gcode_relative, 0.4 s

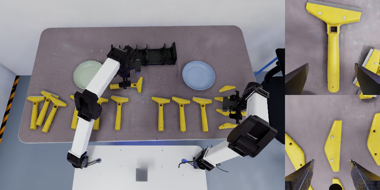R 265 -486 56, -1 -2 -100, 98 -19 0, 53. L 427 90 94, 2 -4 -100, -100 -9 -2, 69. Camera 11 -6 964, 35 0 -94, 1 -100 0

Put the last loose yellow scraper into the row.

T1 G91 G1 X0.3 Y0.2 Z-0.3 A0.0 B0.0 C0.0 S52.7
T2 G91 G1 X0.3 Y-0.5 Z0.0 A0.0 B0.0 C0.0 S69.0
